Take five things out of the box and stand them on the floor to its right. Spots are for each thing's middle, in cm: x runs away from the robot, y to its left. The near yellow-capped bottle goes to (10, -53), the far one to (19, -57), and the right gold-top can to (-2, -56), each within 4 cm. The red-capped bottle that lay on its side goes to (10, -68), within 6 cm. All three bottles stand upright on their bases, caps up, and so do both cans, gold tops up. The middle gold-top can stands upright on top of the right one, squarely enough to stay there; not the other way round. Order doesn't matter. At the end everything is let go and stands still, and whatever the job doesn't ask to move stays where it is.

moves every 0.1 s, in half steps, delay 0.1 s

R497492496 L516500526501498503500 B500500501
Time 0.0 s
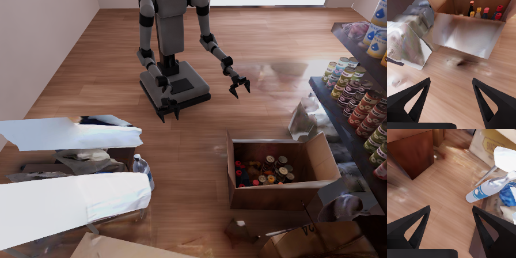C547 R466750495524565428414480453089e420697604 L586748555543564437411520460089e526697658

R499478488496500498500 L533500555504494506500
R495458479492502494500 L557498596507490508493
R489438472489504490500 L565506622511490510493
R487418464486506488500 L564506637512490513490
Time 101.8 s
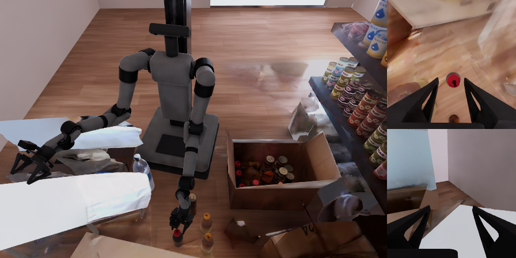C547 R338688362454511412411500547089e405707473 L480790349474578443410501543058e503715454

L498406511500492502515
L505400521502486500509
L505410528504488499511
L506420525503492497507
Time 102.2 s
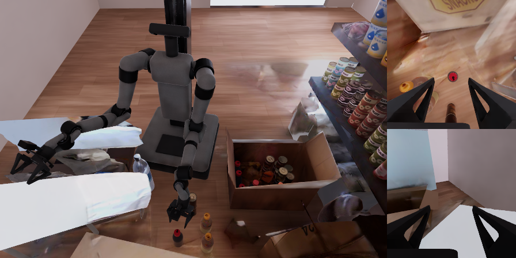C547 R338688362454511412411500547089e405707473 L480770352478579443407500536074e503719460

L509436522503494497507
L504448518
L499476513
L497496505
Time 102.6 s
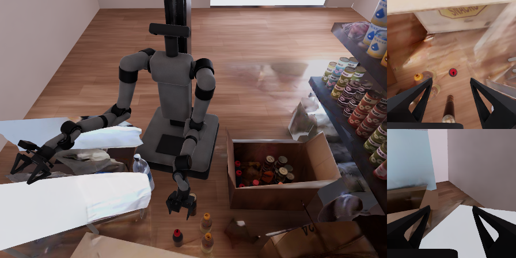C547 R338688362454511412411500547089e405707473 L482759355481580443405501533080e504720462

L495506505
L495504503
L495504503
L494502501
L494502501
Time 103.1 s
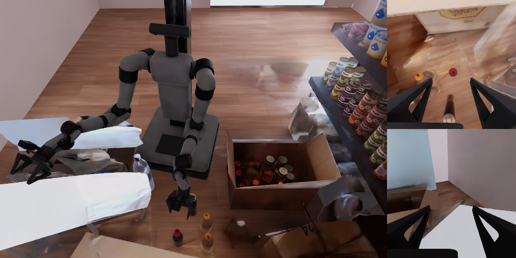C547 R338688362454511412411500547089e405707473 L482759355481580443406501533080e504720462

hold
hold
hold
hold
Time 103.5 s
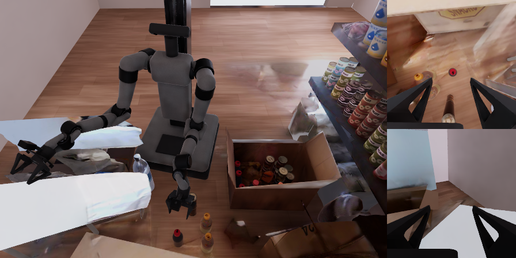C547 R338688362454511412411500547089e405707473 L482759355481580443406501533080e504720462

hold
hold
hold
hold
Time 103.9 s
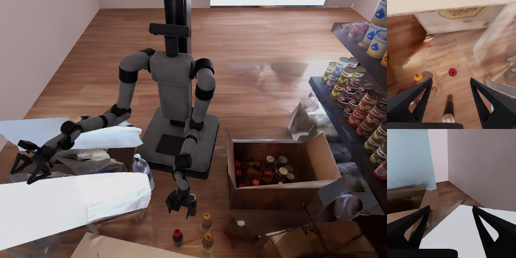C547 R338688362454511412411500547089e405707473 L482760355481580443406501533080e504720462

hold
hold
hold
hold
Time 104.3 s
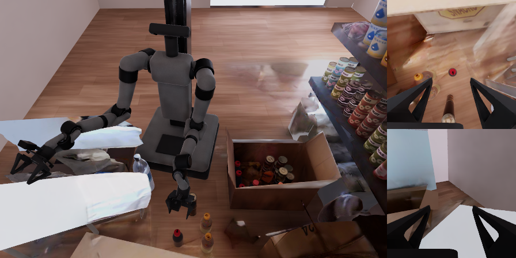C547 R338688362454511412411500547089e405707473 L482760355481580443406501533080e504720462

hold
hold
hold
hold
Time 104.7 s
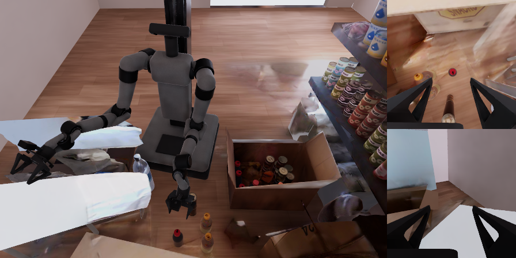C547 R338688362454511412411500547089e405707473 L482760355481580443406501533080e504720462

done
